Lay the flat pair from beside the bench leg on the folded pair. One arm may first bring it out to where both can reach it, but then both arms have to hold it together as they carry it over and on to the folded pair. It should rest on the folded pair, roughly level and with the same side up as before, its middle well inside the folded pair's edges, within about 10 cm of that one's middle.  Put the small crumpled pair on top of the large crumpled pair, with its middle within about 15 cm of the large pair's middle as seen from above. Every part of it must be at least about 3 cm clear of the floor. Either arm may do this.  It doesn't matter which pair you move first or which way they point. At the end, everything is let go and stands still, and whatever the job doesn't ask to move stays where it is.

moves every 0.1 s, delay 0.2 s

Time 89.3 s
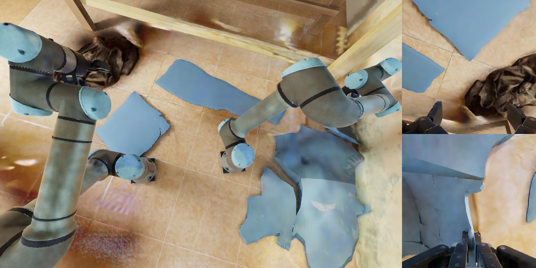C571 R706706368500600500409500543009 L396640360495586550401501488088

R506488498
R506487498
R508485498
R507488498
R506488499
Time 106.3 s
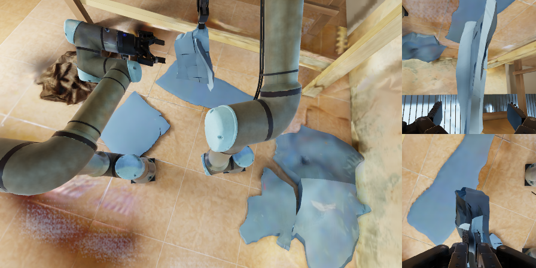C571 R502607385500600500510500401009 L468631379595530509490500600088

hold
hold
hold
hold
hold
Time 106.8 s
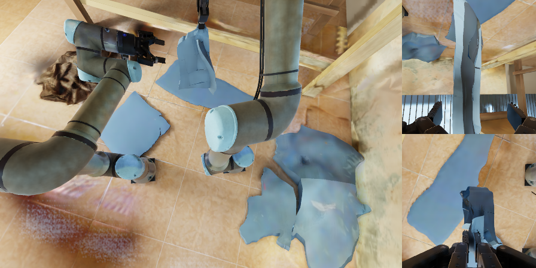C571 R502607385500600500510500401009 L468631379595530509490500600088

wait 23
L506502501
L511503502
L516505502
L517506502
L517507501
L517507502
L516506501
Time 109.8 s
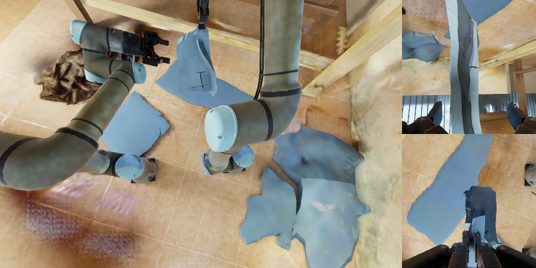C571 R502607385500600500510500401009 L473632380595530510490499599088

L512510501
L508515501
L505518501
L506518501
L506518500
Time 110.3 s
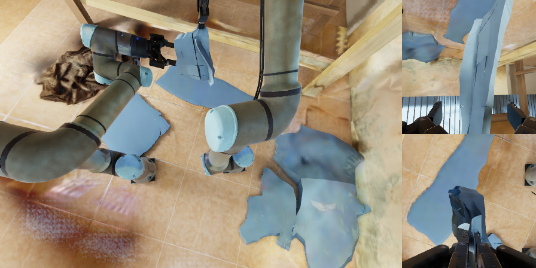C571 R502607385500600500510500401009 L478636380595530510490499599088

L506518500
L505518500
L503518500
L502519500
L501518500
